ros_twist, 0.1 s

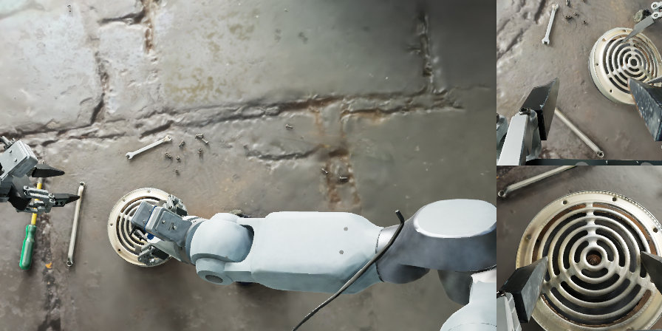R 312 198 72, 20 52 -83, 94 -35 1, 82. L 357 327 170, 21 -61 -76, -72 -63 30, 60. Camera 136 -5 1332, 24 2 -97, 8 -100 0

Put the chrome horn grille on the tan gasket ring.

right_twist: {linear: {x: 0.000, y: 0.000, z: -0.020}, angular: {x: 0.00, y: 0.00, z: 0.00}}
right_gripper: {position: 0.070}
left_twist: {linear: {x: 0.000, y: 0.000, z: 0.000}, angular: {x: 0.00, y: 0.00, z: 0.00}}
left_gripper: {position: 0.060}
